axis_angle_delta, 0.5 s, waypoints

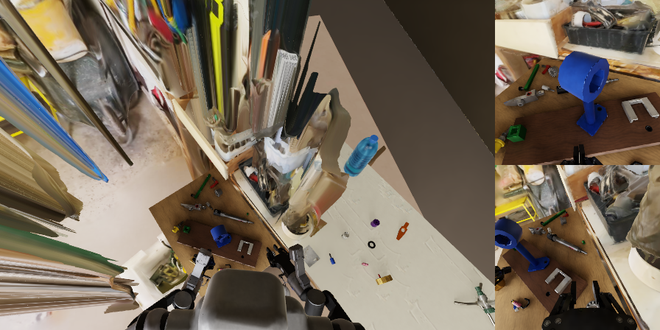R 281 -83 54, 73 51 -46, 42 -86 -28, 25. L 268 171 5, 79 -18 -59, -32 -94 -14, 0. Camera 37 12 1202, 47 2 -88, 5 -100 1

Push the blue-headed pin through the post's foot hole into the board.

right rotation: 0.83 -0.07 0.56 0.1; gripper: 2.5
left position: 2.5 -3.6 0.9; rotation: -0.35 0.22 0.91 18.7
